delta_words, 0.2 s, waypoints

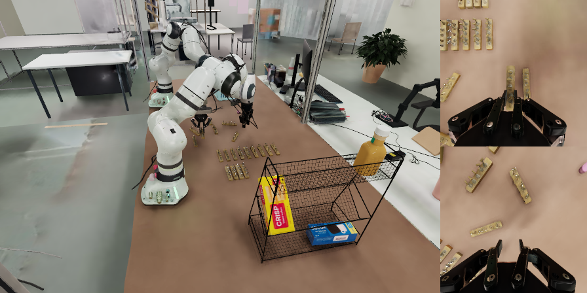R 177 793 1418, 2 100 1, 61 -2 79, 46. L -117 795 1335, 3 98 -19, -99 -1 -17, 22. Camera 865, 0 57 82, 100 0 0

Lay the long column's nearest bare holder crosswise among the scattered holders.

R left 55 down 3 away 60 tipnear 1 ccw 15 tipleft 1 open 1 L left 54 up 7 away 115 tipaway 2 ccw 3 close 22
